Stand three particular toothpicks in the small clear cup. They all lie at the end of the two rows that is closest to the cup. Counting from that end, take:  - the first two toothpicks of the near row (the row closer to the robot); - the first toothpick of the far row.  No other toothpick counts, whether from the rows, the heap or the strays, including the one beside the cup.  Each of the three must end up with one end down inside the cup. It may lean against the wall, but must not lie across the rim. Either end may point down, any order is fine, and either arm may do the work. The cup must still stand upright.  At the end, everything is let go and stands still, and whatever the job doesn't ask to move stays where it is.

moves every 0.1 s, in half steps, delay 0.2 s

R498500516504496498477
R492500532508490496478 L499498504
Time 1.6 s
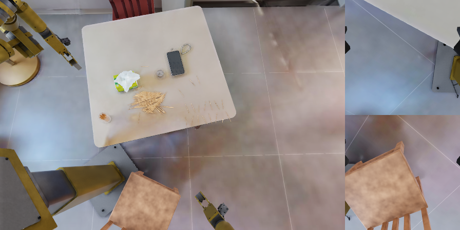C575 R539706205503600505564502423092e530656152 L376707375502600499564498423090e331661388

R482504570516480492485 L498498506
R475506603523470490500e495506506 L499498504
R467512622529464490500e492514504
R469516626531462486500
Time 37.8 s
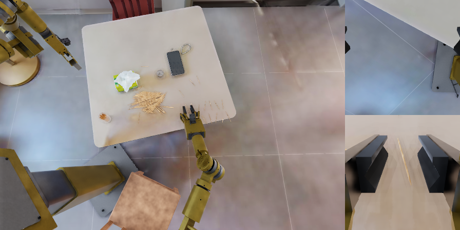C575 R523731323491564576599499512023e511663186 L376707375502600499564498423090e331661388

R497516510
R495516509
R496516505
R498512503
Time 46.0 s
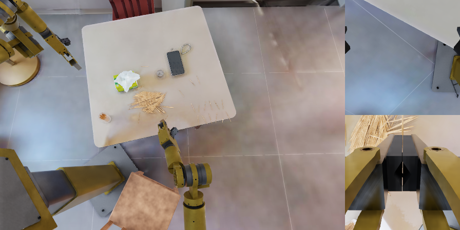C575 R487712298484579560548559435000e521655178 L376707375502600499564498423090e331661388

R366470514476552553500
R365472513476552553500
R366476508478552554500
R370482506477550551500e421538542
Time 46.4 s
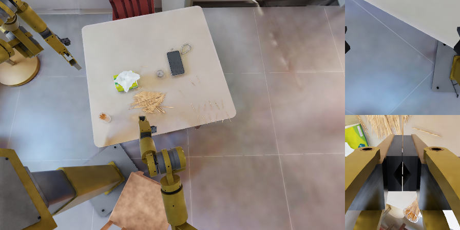C575 R461705301476581554492554416000e509657193 L376707375502600499564498423090e331661388

R374488502479546549500e416542535
R389490501482538542500
R413496497485530532500
R443498498491520521500
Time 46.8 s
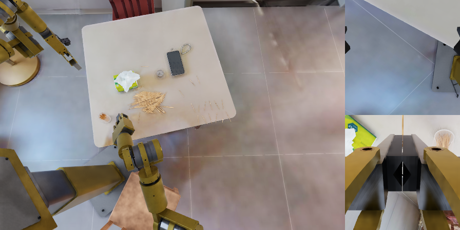C575 R437703302467579552444528422000e495662201 L376707375502600499564498423090e331661388

R463500499494510513500
R483500499498506506500e477516500
R493498499e484512500
R494498498
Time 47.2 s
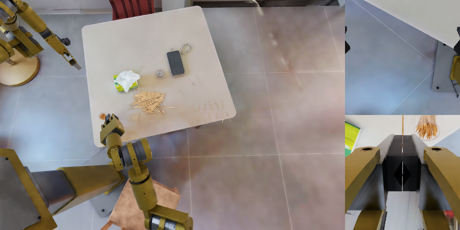C575 R426702302464578552431514429000e488666203 L376707375502600499564498423090e331661388

hold
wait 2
R492500504
R482500506
R461500510
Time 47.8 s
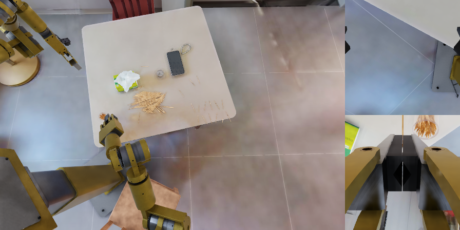C575 R425702302463577552430514430000e486667203 L376707375502600499564498423090e331661388

R446500513
R438500514e441506517
R438502514e436508516
R444520512
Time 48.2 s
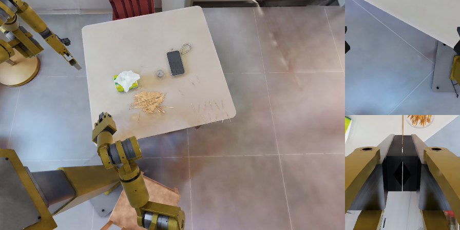C575 R418702304464577552430515430000e480667206 L376707375502600499564498423090e331661388

R458536510
R481548505
R495552503
R503548502
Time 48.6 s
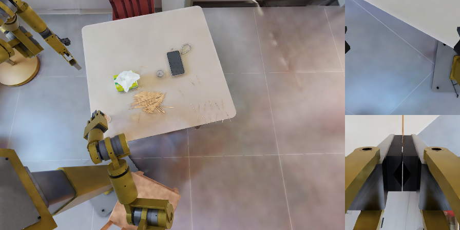C575 R409707307463577552430515430000e472670207 L376707375502600499564498423090e331661388

R503540500
R503526500
R501516498
R500508500
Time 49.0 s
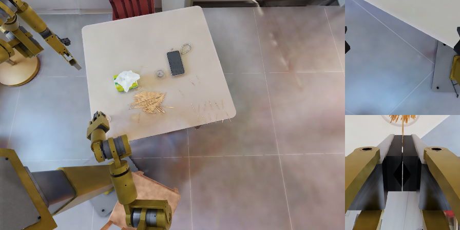C575 R408715308463577552431514429000e470673204 L376707375502600499564498423090e331661388

hold
hold
hold
hold
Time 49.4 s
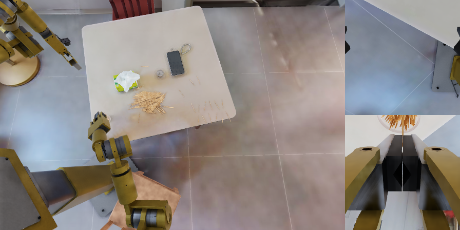C575 R408716308463577552431514429000e470674204 L376707375502600499564498423090e331661388

R500500500500498500514
R501500498500500500508
R502500501500500500506
R500500500
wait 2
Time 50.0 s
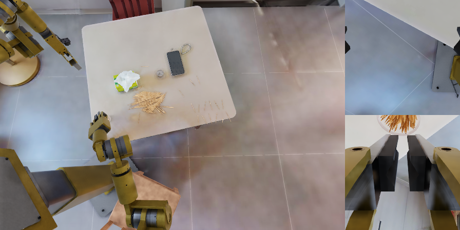C575 R408717308463577552431514429008e471673204 L376707375502600499564498423090e331661388

hold
R504484495
R506468492
R519452479
R529442464
R539450454500500500540
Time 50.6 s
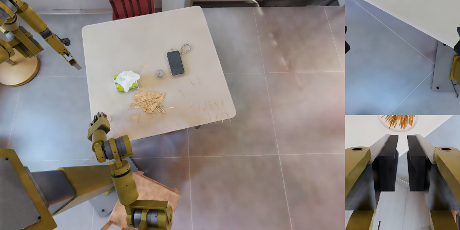C575 R409713306462577551431514429008e472673204 L376707375502600499564498423090e331661388

R544460451500502500540
R549472445501502498530e518524474
R549478442503500500510e512530469
R530488455
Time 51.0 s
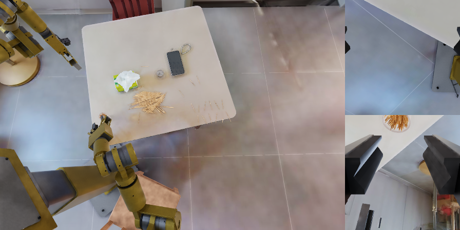C575 R416703296462577551431513429043e479672202 L376707375502600499564498423090e331661388

R524496473
R512500489
R504502498e487506500
Re485504503
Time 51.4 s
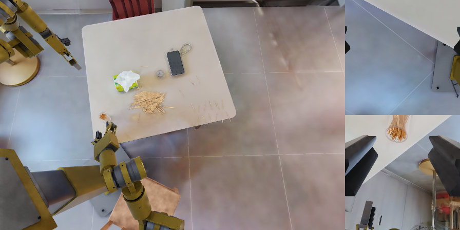C575 R422700288462577552431514429048e482676198 L376707375502600499564498423090e331661388

hold
hold
hold
hold
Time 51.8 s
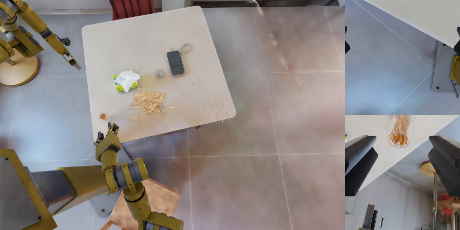C575 R424702287463577552430514430048e481677197 L376707375502600499564498423090e331661388

hold
hold
hold
hold
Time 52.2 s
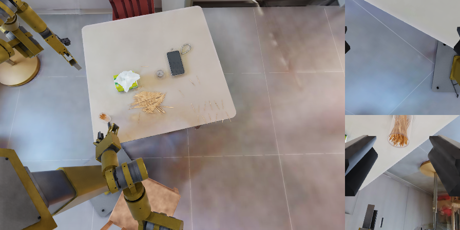C575 R424702287463577552430514430048e481677197 L376707375502600499564498423090e331661388

hold
hold
hold
hold
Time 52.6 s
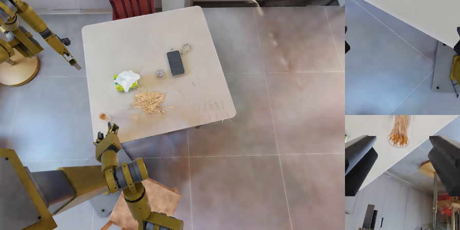C575 R424702287463577552430514430048e481677197 L376707375502600499564498423090e331661388

hold
hold
hold
hold
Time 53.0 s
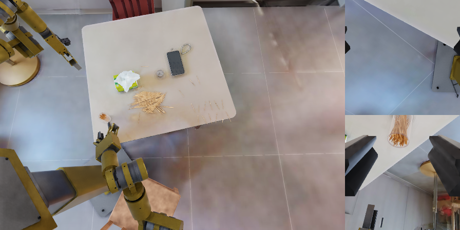C575 R424702287463577552430514430048e481677197 L376707375502600499564498423090e331661388

done
